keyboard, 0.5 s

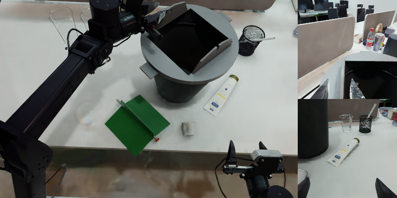R 311 667 172, 0 18 98, 100 6 -1, 87. L 40 448 494, 75 13 64, 65 -1 -76, 32. Camera 793, 2 90 44, 100 -2 0

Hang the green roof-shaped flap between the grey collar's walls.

L> a11 r7 s9
